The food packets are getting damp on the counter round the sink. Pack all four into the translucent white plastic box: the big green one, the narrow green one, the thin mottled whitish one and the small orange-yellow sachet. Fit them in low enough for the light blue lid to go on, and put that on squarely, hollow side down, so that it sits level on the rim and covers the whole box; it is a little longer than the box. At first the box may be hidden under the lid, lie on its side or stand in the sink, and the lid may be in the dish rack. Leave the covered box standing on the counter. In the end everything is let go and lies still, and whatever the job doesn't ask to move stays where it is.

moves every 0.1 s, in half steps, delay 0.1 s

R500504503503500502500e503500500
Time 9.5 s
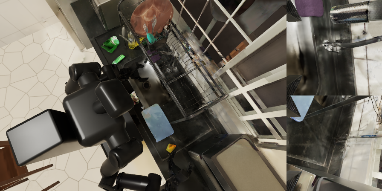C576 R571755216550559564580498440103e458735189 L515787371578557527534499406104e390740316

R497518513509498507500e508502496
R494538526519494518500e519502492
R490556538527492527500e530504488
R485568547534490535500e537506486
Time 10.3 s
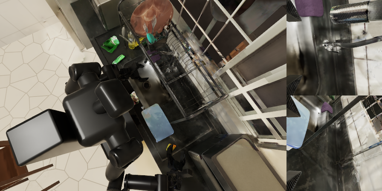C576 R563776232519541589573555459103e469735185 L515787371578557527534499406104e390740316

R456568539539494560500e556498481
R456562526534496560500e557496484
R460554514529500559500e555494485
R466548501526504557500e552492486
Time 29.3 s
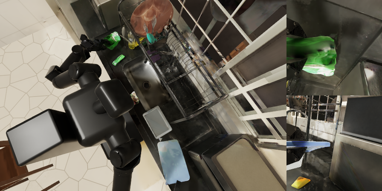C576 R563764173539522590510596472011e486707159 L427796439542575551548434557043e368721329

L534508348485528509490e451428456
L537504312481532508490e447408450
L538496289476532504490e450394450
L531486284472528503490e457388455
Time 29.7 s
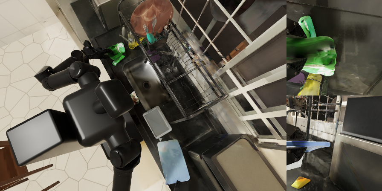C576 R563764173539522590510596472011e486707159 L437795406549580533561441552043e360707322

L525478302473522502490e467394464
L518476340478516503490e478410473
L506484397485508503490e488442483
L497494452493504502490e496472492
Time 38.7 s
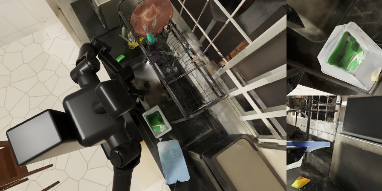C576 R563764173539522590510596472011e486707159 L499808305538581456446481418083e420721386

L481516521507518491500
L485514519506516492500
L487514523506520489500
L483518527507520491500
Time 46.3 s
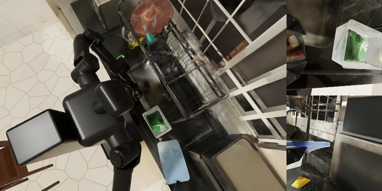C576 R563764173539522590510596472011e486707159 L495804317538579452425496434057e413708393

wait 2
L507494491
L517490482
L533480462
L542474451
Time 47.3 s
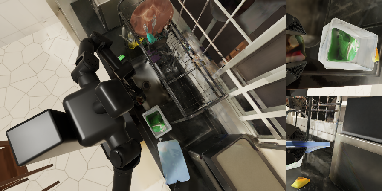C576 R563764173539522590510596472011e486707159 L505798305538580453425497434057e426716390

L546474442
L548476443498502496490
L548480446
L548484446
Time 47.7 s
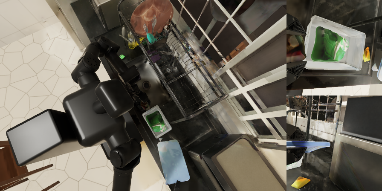C576 R563764173539522590510596472011e486707159 L513794295539579453424498435057e437723385

L548486446
L548486443500502497490
L548490443
L548492443
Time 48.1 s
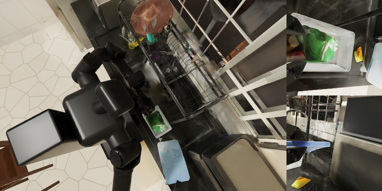C576 R563764173539522590510596472011e486707159 L522792284539579453424498435057e448728377

L547494445
L545496444500502497490
L546500442
L545504444
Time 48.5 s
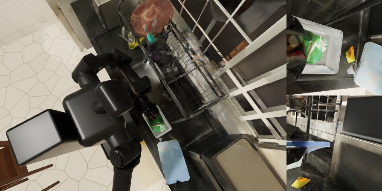C576 R563764173539522590510596472011e486707159 L531792274539579452423499436057e458731368

L541504448
L535504456
L529504464
L517504478
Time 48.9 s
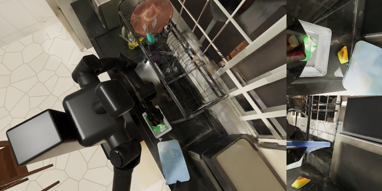C576 R563764173539522590510596472011e486707159 L537793265539579452423499436057e465732361

L517502482500502497490
L517502482
L515502481
L512500484
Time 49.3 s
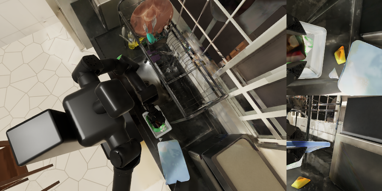C576 R563764173539522590510596472011e486707159 L540794262539578452423500437057e468732358

L511502486
L511500486
L511500486
L511500486
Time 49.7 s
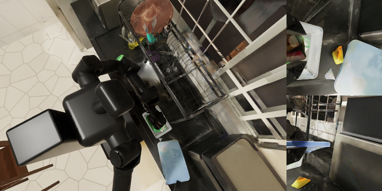C576 R563764173539522590510596472011e486707159 L542794260539578452423500437057e469732355

L507500491
L504500495
hold
hold
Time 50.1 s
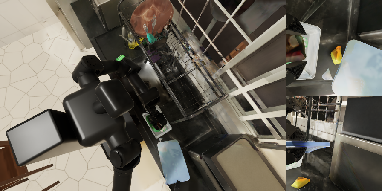C576 R563764173539522590510596472011e486707159 L542794259539578452423500437057e470733354

L501512498
L501524498
L496546499
L494560498
L490566500
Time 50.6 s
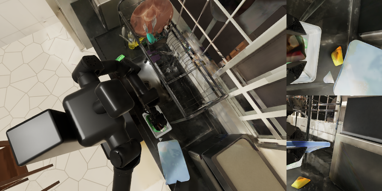C576 R563764173539522590510596472011e486707159 L543801259540578452423501437057e469733354

L491562498
L493550497
L493542497
L495536496
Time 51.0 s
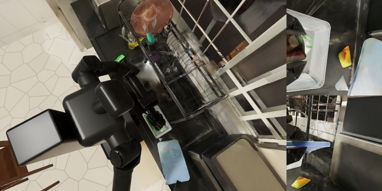C576 R563764173539522590510596472011e486707159 L543811259540578452423500437057e468735352

L497534498
L495522496500500500514
L494512498500500500511
L496506499499500502509
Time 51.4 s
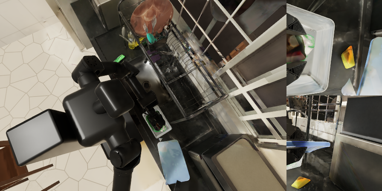C576 R563764173539522590510596472011e486707159 L542815259540578452423500437063e468736351

L497504500
L499504502
hold
hold
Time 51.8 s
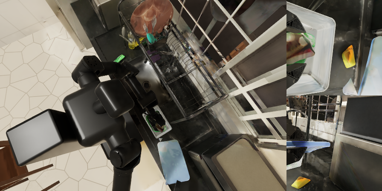C576 R563764173539522590510596472011e486707159 L542815259540578451423500437066e468736351

L498490499
L498478499
L500454500
L505436504
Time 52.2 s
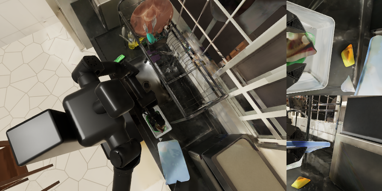C576 R563764173539522590510596472011e486707159 L541812258539578451423499436066e468735352

L506422505501500498508
L502418507501500498508
L498410512500500497525
L495406516500500497521
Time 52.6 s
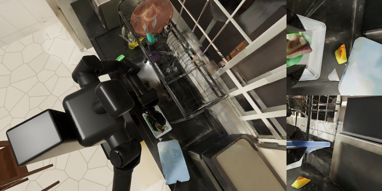C576 R563764173539522590510596472011e486707159 L540796259539578452423499436076e469733355

L500440513500500497515
L506476505500500497506
L502500504
hold
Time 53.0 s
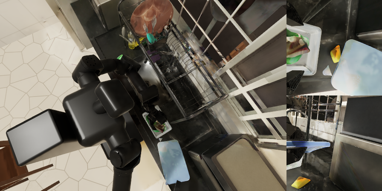C576 R563764173539522590510596472011e486707159 L540789261540578452423500436091e469732358

hold
L501498506500498500500e496502502
L500498516496492502500e479512504
L496500530489482507500e455526508
L490510554486474512500e427538511
L483520576484466513500e406544512
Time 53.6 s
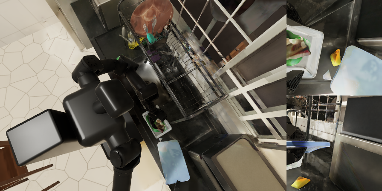C576 R563764173539522590510596472011e486707159 L541788267543577452430494429091e461735359

L472534603488460516500e385542513
L453548626491456518500e370536512
L435560645495454519500e360526511
L412570658501456521500e356512510
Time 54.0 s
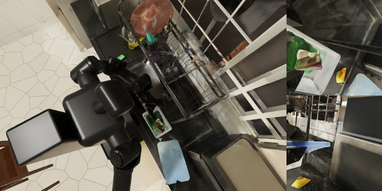C576 R563764173539522590510596472011e486707159 L535795292549578461455483412091e439741362

L395570664508460522500e359498510
L383564662514464521500e367484509
L377554650517470521500e380474509
L382542631518476519500e397468510
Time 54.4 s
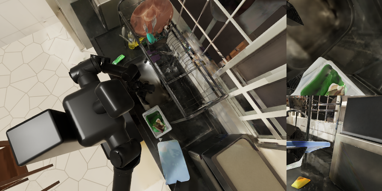C576 R563764173539522590510596472011e486707159 L514807324545587480481487403091e415739364

L397530607516482515500e417468508
L419518579511488512500e438472507
L447512544508494509500e463482504
L475504516e486492502
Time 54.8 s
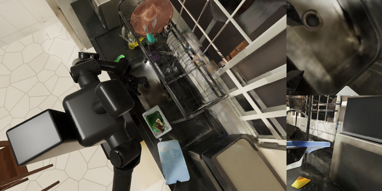C576 R563764173539522590510596472011e486707159 L499811342539592492491496400091e402735365

L493500499
hold
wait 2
L500500503498498499500e494498498
L502502517495490496500e486498492
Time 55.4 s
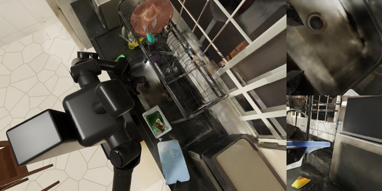C576 R563764173539522590510596472011e486707159 L498811342539592492492495400091e400734365

L504504539494478495500e474500482
L497510564492466494500e465500470
L488512585491458493500e453498460
L464516612492452494500e444492455
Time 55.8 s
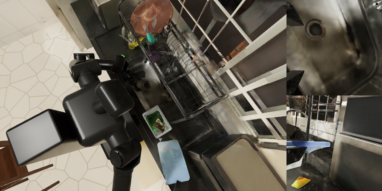C576 R563764173539522590510596472011e486707159 L500811354545589496512490401091e394733360

L438518635497448495500e437486450
L409520652501446496500e433478446
L380516660504446498500e431470445
L353510664507448501500e433464446
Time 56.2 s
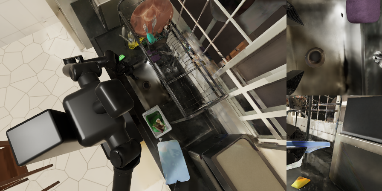C576 R563764173539522590510596472011e486707159 L486813384548586514545489412091e382730351

L340500656512452502500e437460450
L335490639515458504500e444458455
L349484612513466506500e453460463
L377482583513476506500e467468471
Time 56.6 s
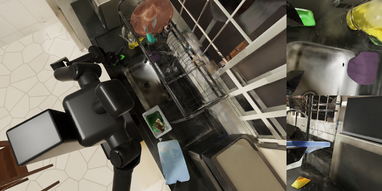C576 R563764173539522590510596472011e486707159 L456810412541584535569496428091e372723343

L423488548507486503500e479480481
L463498517502494501500e491490493
L489500504
hold
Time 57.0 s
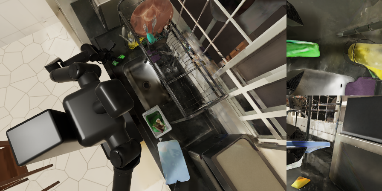C576 R563764173539522590510596472011e486707159 L447809418537584540573500432091e368720340

hold
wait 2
L500512500500502500500
L501522498500506500500
L502542497499512502488
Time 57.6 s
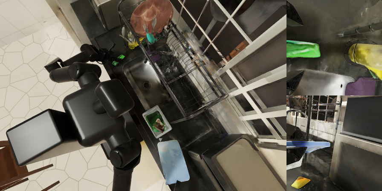C576 R563764173539522590510596472011e486707159 L446811418538584539572500431091e369720341

L506554499502514501488
L506552499502512501485
L505544497499510502491
L504528501500506500495
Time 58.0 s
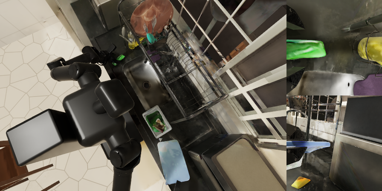C576 R563764173539522590510596472011e486707159 L447820418541584536566500425077e370720344

L506518502
L504508501500500500460
L504502501500500500460
L503500500500500500460
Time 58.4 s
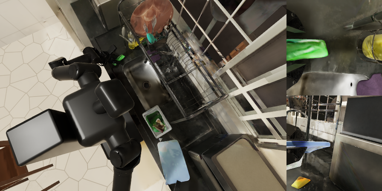C576 R563764173539522590510596472011e486707159 L447823418541584536565500424049e371721345

L503500500500500500460
L503500500500500500461
L503500500500500500462
L503500500500500500463
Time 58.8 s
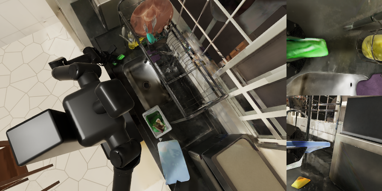C576 R563764173539522590510596472011e486707159 L447822418541584536566500424038e371721345

L501500498500500500463
L501486498
L501470498
L499436504
L496412505
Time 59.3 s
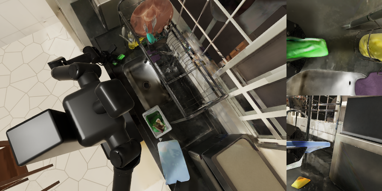C576 R563764173539522590510596472011e486707159 L448817417541584535566499425037e369719344

L497392507
L496384505
L495426506
L495474506
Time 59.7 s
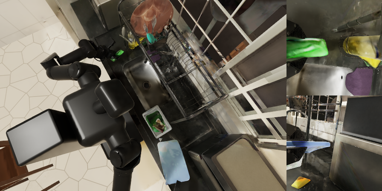C576 R563764173539522590510596472011e486707159 L448797418541584536565500424037e365714344

L494500501
hold
hold
L506502492498504499490e500500500
L531510471497512498490e504508501
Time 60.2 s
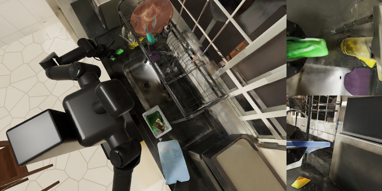C576 R563764173539522590510596472011e486707159 L448798418542584535565500424037e365714343

L563518440494522495490e514522501
L599522405489534491490e522534502
L620518378489544488490e529544502
L636512355487550487490e536550503
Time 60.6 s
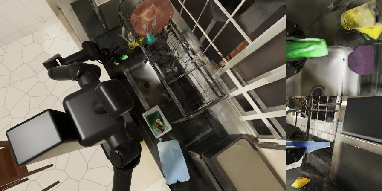C576 R563764173539522590510596472011e486707159 L463802400551584519546493412037e369718344

L642500335487556484490e543554504
L644484323487560482490e550556504
L635468316488560483490e555556505
L622452318491560483490e558554508
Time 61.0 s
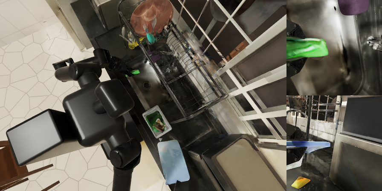C576 R563764173539522590510596472011e486707159 L489802365560579488506481402037e377728344

L605438323492560481490e559548509
L585432335497558482490e559544509
L567430352498552483490e558538508
L552430368497546485490e555534508
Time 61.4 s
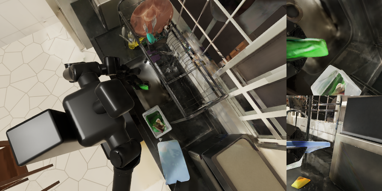C576 R563764173539522590510596472011e486707159 L505790332557572462465479409037e388736346

L536434391498540486490e549526509
L525444415502532488490e541520507
L516458438502522491490e532514505
L512472463501514493490e520508503
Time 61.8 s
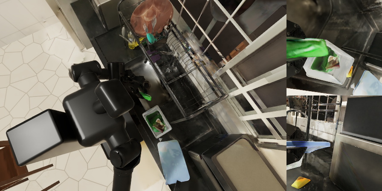C576 R563764173539522590510596472011e486707159 L509780314552569449444482419037e395741347

L506486487500506497490e509504502
L504494498
L503496500
L503496500
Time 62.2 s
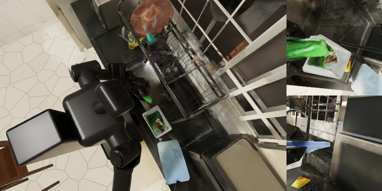C576 R563764173539522590510596472011e486707159 L510779313551568448442483421037e398742347

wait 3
L506504492e505504497
L520518475496504502490e526516487
L538534446493510505490e556528478
L556540414492516507490e587538472
